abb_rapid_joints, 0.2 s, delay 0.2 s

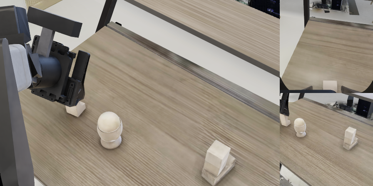R joints 55 85 47 -9 29 29, 257 254 64, 73 21 -65, 26 -97 -1, 60. Camera -12 -177 593, 50 45 -74, 66 -75 0
MoveAbsJ [54.6,85.3,46.8,-9.0,28.5,28.6], vmax, fine, tool0;
g_MoveTo 59.7;

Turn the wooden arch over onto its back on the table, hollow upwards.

MoveAbsJ [47.2,97.8,67.2,-40.3,12.1,29.3], vmax, fine, tool0;
g_MoveTo 60.3;
